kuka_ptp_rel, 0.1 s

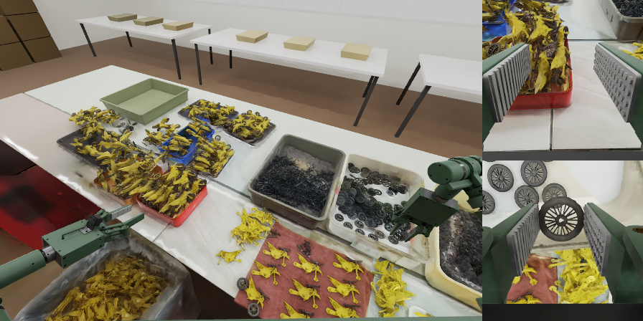R joints 136 -58 64 75 43 -108 -132, 482 -590 136, 0 0 -100, -57 -82 0, 37. L joints -52 -52 103 -142 -9 28 -11, 500 335 249, 78 -47 -41, -52 -85 0, 51. Torso joints 246. Base. Camera 112 1 834, 74 -2 -67, -1 -100 1

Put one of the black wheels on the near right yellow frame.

R: PTP_REL {A1 -2.95, A2 -1.56, A3 0.90, A4 5.87, A5 -1.09, A6 -2.64, A7 7.74}
R: GRIP(33.2)
L: GRIP(52.5)
